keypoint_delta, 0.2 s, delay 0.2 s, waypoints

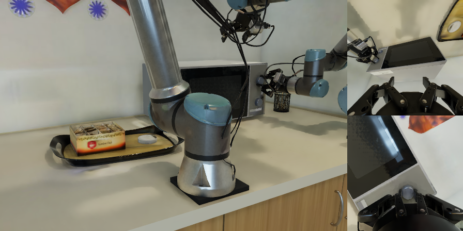R 421 179 1462, -54 0 84, 41 -87 26, 40. L 236 -9 1244, -24 64 73, -95 -1 -30, 87. Camera 372, 0 23 97, 100 0 0

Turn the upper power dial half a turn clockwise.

R505495495501498501496506498 L499499500497503497506502500
